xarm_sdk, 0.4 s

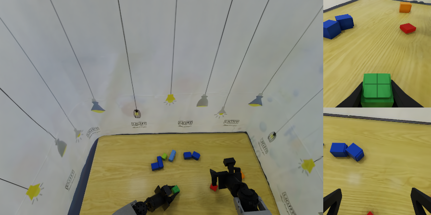R 425 -233 136, 75 12 -65, 14 -99 -1, 89. L 357 -16 30, 48 -81 -33, -86 -51 0, 31. Base. Camera 157 60 931, 64 -1 -77, 0 -100 1
right.set_servo_cartesian([424.5, -232.7, 135.5, -179.3, -49.5, 7.8])
right.set_gripper_position(841)
left.set_servo_cartesian([357.0, -16.4, 29.9, -179.8, -70.4, -59.7])
left.set_gripper_position(295)
base.move(0.0, 0.0, 0.0)

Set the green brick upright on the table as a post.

right.set_servo_cartesian([424.5, -232.7, 135.5, -179.3, -49.5, 7.7])
right.set_gripper_position(840)
left.set_servo_cartesian([356.9, -20.6, 25.7, -179.3, -70.8, -60.6])
left.set_gripper_position(0)
